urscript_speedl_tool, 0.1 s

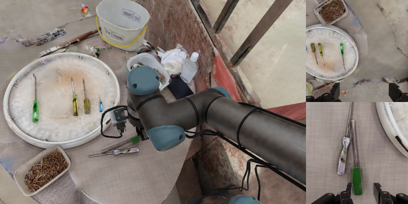R 35 692 280, 3 100 1, -34 0 94, 42. L -422 348 197, -12 88 46, -97 0 -25, 87. Camera 759, 11 86 50, 99 -13 0

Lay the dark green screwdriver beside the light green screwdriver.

speedl(in_tool([-0.004, -0.009, 0.000, -0.01, 0.01, -0.08]), a=5) # right
rq_move(134) # right
speedl(in_tool([0.000, 0.000, 0.000, 0.00, 0.00, 0.00]), a=5) # left
rq_move(0) # left
